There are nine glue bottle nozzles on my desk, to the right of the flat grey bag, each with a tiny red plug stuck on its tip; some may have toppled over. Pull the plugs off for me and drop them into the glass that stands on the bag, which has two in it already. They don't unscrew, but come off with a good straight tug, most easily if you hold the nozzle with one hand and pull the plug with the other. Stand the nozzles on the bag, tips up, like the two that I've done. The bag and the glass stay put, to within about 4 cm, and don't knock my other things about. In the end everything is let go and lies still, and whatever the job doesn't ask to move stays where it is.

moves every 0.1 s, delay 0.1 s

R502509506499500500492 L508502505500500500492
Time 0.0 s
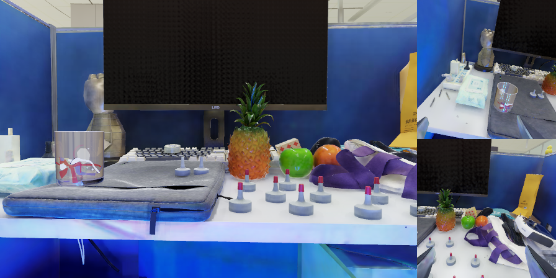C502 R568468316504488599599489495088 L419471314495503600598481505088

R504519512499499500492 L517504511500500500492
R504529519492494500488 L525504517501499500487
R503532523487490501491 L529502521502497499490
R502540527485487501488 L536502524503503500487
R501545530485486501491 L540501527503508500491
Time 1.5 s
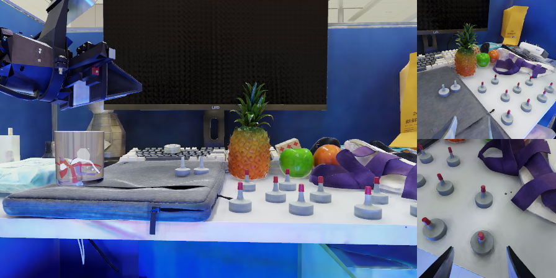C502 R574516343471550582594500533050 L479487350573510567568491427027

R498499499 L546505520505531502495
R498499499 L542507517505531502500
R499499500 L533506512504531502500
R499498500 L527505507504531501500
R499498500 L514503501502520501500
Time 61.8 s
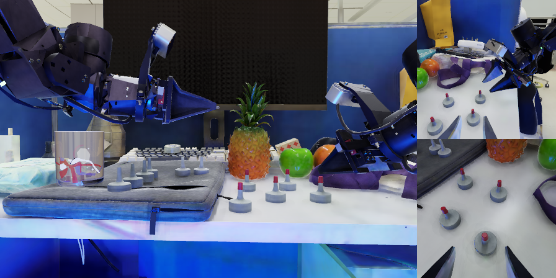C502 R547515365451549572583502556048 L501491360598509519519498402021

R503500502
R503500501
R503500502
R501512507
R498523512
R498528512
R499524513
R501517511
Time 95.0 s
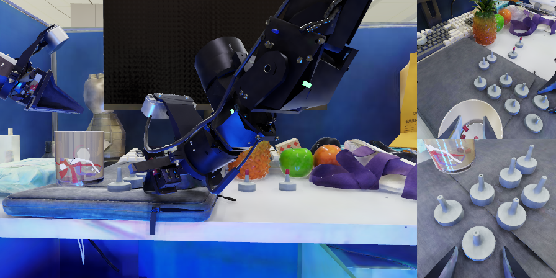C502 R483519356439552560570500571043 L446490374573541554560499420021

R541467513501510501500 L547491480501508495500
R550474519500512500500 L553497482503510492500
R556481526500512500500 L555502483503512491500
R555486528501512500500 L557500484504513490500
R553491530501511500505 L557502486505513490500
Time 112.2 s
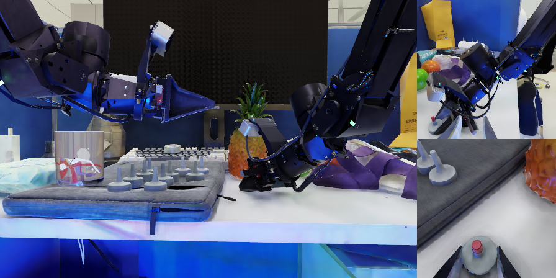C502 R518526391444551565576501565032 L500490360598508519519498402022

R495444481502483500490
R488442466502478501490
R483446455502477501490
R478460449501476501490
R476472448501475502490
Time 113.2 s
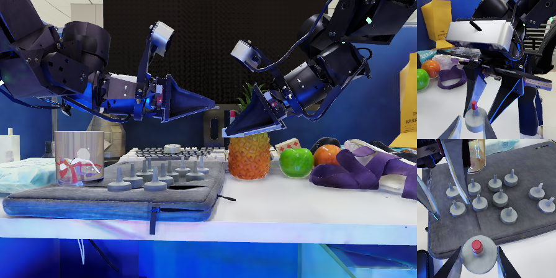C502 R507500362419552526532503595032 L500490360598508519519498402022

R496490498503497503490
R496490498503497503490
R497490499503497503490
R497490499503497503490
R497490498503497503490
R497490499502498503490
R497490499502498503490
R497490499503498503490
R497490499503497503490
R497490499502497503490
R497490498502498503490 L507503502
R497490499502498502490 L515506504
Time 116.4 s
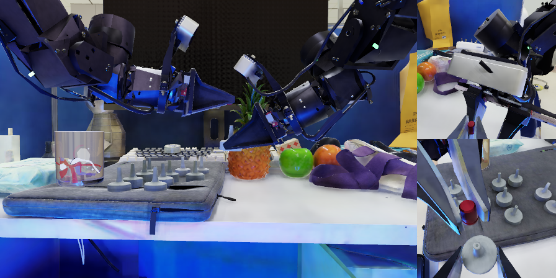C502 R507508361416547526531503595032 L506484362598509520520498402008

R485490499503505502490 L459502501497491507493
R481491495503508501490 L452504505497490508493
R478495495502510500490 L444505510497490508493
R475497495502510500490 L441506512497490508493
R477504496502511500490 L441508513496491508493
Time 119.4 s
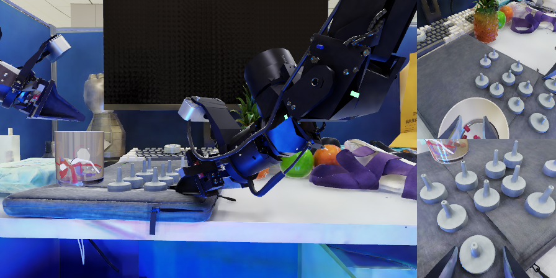C502 R492521358432549554562500578043 L445495377573542554560498420021

R512483490 L495490496
R523473488 L492485492
R530463491 L491483490
R539463491502498501500 L489481486
R544466489501497499500 L488482483
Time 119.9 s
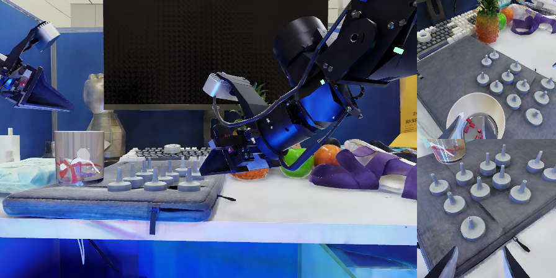C502 R505510353433551554563501577043 L441489373572542555561498421021

R547471488500497499500 L485483479
R548473487499496499500 L484485475
R549476487499496499500 L484489475
R549477487500496499500 L486491476
R546479489500496499500 L488493478
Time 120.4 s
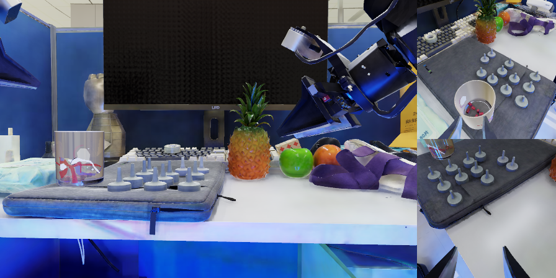C502 R528500349435554553564501577043 L432482364572542555561499421021

R543479490500496499500 L489493480
R534482491500496499500 L492495483
R526485492501496499500 L494496485
R511490494501496500500 L498498490
R501492497502496501500 L501499495
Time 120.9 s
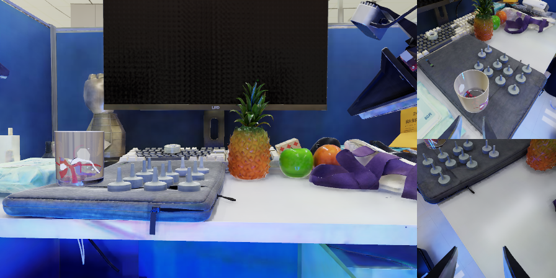C502 R548494346437559551564502577043 L427479357572542555561499421021

R496492499503497502500 L503499498
R496492499503497502500 L503499498
R496492500503497502500 L503499498
R495492500503497502500 L503498499
R496492500503497502500 L503498499
R496492500503497502500 L503498499
R496492500503498502500 L503498499
R496493500503498502500 L503498499
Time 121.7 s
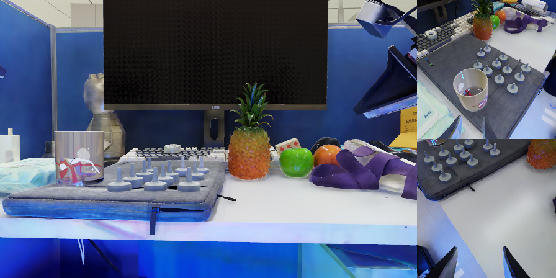C502 R548494345437559550563502578043 L426480356572542555561499421021

R496493500503498502500 L503498499
R496493500503498502500 L502499499
R496493500503498502500
R496493500503498502500
R496493500503498502500
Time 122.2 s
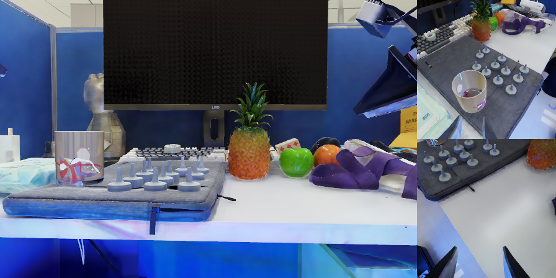C502 R548494345437559550563502578043 L427479356573541554560498420021

R496493500503498502500
R496493500502498502500
R497493500502498502500
R497493500502498502500
R496493500503498502500
R496493500503497502500
R496493500503497502500
R496493500503498502500
R496493500503498502500
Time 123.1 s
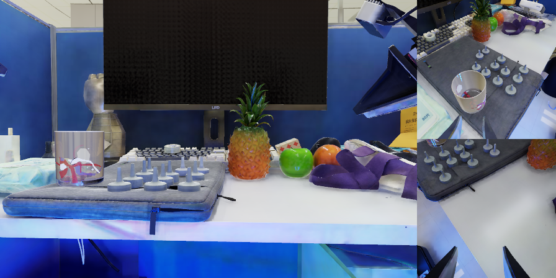C502 R548494345437559550563502578043 L427479356573541554560498420021

R496493500503498502500
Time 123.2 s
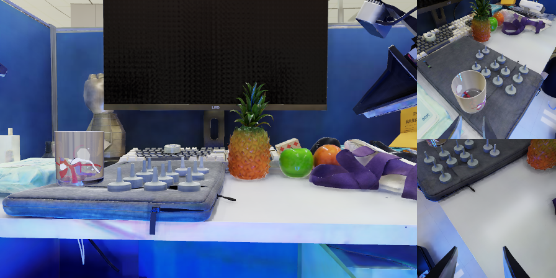C502 R548494345437559550563501578043 L427479356573541554560498420021

done
